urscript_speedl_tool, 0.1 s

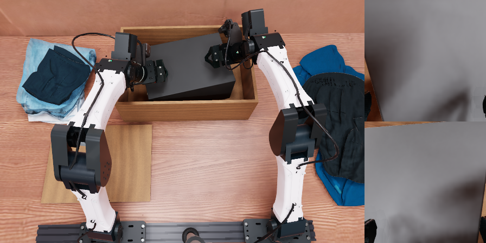R 117 756 534, -51 77 39, 84 34 43, 91. L -104 761 465, 35 82 44, 93 -37 -5, 91. Camera 902, -1 93 37, 100 1 0

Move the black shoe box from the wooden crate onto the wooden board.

speedl(in_tool([0.000, 0.000, 0.000, -0.02, -0.05, -0.02]), a=5) # right
rq_move(0) # right
speedl(in_tool([0.006, -0.001, 0.001, 0.00, 0.00, 0.00]), a=5) # left
rq_move(0) # left
